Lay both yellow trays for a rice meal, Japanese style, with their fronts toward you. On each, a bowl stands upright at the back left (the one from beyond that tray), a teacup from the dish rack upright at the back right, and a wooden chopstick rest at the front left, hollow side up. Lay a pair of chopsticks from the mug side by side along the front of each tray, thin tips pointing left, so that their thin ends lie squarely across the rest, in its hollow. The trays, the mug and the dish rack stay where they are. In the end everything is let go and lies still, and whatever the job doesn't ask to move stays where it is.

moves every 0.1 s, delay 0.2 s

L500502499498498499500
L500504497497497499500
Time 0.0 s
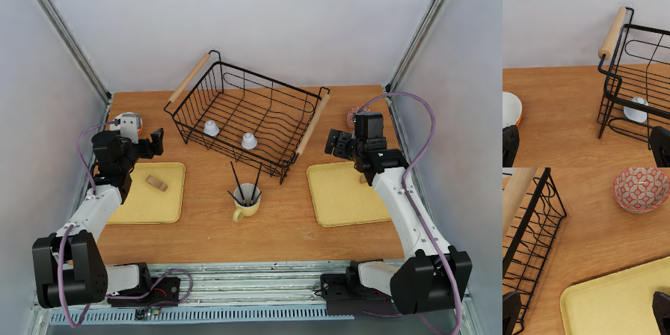C562 R563694367499569572597519483093 L419689389514535593599496486093

L499508494493493497500
L499511490489489495500
R502502499 L500513486486485493490
R504505497501500499500 L499512483484483492490
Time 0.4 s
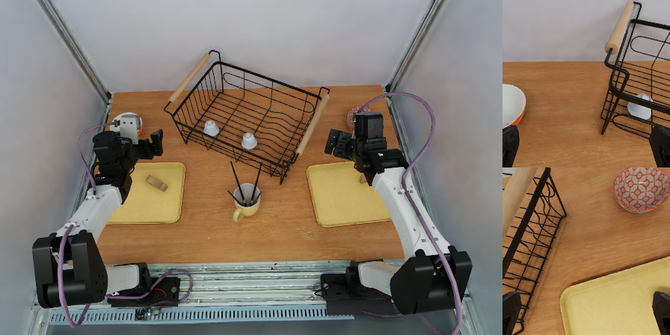C562 R563694367499569572597519483093 L418692388511539591599495491093

R510511493502501498500 L497511483483480492487
R515515489504501497500 L495510483483479492493
R521513487507502496500 L495507484483478492489
R523509488510501495500 L494508482483478492492
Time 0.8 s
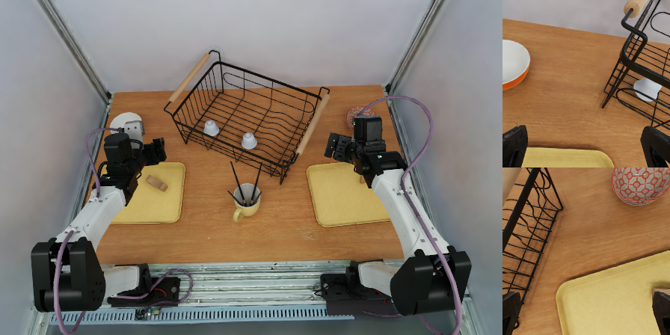C562 R564698365500571570597518482093 L418700383501554584599488507079

R523508489511501495500 L494508481483478492488
R523509490511500494500 L494511481482478492493
R523509490511500494500 L495515481481478492489
R523509490511500494500 L495517480480477492493
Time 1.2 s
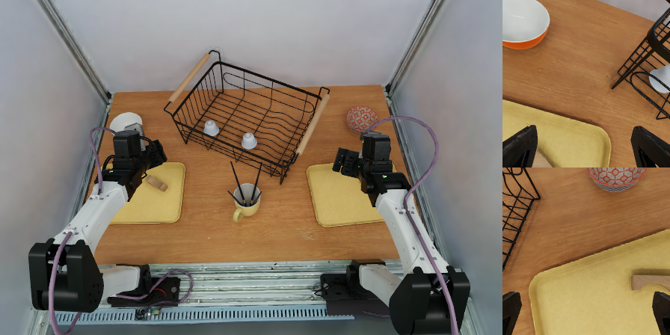C562 R572705358505569572597514479093 L417704378491568573595484527065

R523509490511499494500 L496518479480477492491
R522509491511499493500 L496517479480478492495
R521511492510499493500 L496517479480478492500
R520512493510498493500 L496517479480478493500
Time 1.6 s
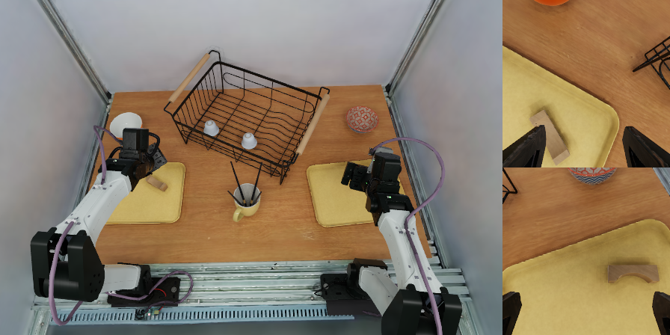C562 R580712352511565575597511477093 L415711373484581556586483548054

R521513496511498493500 L497517480480478493500
R521513498511498493500 L497517480480479493500
R513504503510497494500 L498511484485484496500
R510502508510497494500 L498510486486486496500
